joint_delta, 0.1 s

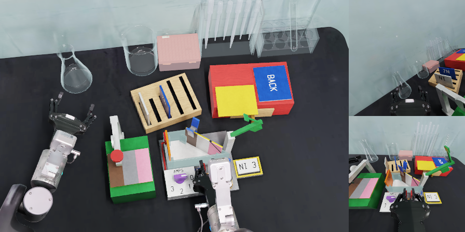R joints 6 25 -52 -112 40 19 -56, 427 -58 82, 89 9 -44, 10 -99 0, 21. L joints -11 35 25 -81 -15 -8 2, 579 251 128, 96 -26 -8, -27 -89 -36, 69. Camera 96 35 1084, 42 -2 -91, -4 -100 0

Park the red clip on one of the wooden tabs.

R500501499500499498500523
